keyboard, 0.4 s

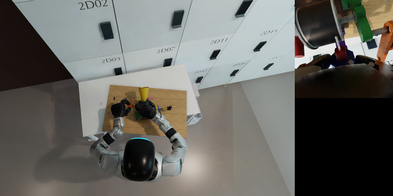R -7 1060 380, -12 60 79, -98 -22 2, 41, tips -28 59 137, -29 108 128, -55 42 57. L -101 1065 358, 63 66 41, -12 -45 89, 14, tips 24 71 127, 29 94 125, 56 43 50. Camera 1181, 1 93 36, 100 -1 0

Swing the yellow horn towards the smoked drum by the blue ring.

R> x41 L> d2 f1 x14
